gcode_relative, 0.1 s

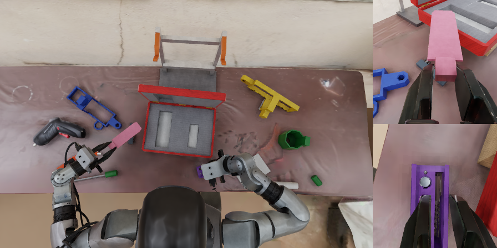R 142 -98 58, -12 49 -86, 96 27 3, 16. L 201 246 111, 62 -70 -35, -75 -66 -1, 20. Camera 158 2 860, 17 -1 -98, 4 -100 2

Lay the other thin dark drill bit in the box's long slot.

T1 G91 G1 X-7.2 Y-7.0 Z6.6 A1.7 B1.3 C-0.6 S36.1
T2 G91 G1 X0.0 Y0.0 Z0.0 A0.0 B0.0 C0.0 S0.0
